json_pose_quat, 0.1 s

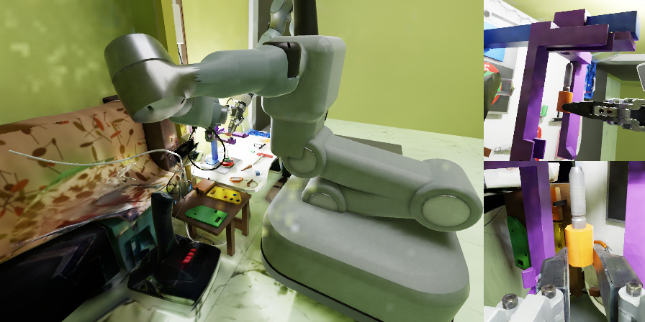R 334 -76 178, 1 70 -72, -2 -72 -70, 17. L 359 27 238, 51 -73 -46, 10 -48 87, 101. Camera -223 800 567, 44 -77 -46, -87 -49 -1
{"right": {"position": [0.334, -0.076, 0.178], "rotation": [0.377, -0.926, 0.010, -0.003], "gripper": 0.017}, "left": {"position": [0.359, 0.027, 0.238], "rotation": [0.479, 0.836, 0.176, 0.202], "gripper": 0.101}}

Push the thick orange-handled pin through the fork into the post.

{"right": {"position": [0.337, -0.070, 0.177], "rotation": [0.386, -0.923, 0.017, -0.006], "gripper": 0.000}, "left": {"position": [0.358, 0.027, 0.237]}}
